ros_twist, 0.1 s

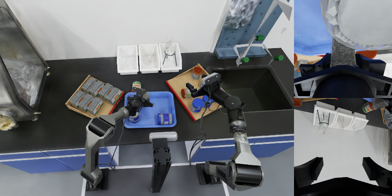R 363 -229 348, 84 43 -32, -46 89 -1, 84. L 450 36 81, 70 -28 -65, 37 93 -1, 45. Camera -174 33 1032, 55 -2 -83, -5 -100 -1

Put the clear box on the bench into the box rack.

right_twist: {linear: {x: 0.000, y: 0.000, z: 0.000}, angular: {x: 0.00, y: 0.00, z: 0.00}}
right_gripper: {position: 0.085}
left_twist: {linear: {x: -0.002, y: 0.002, z: -0.006}, angular: {x: 0.00, y: 0.01, z: -0.03}}
left_gripper: {position: 0.028}
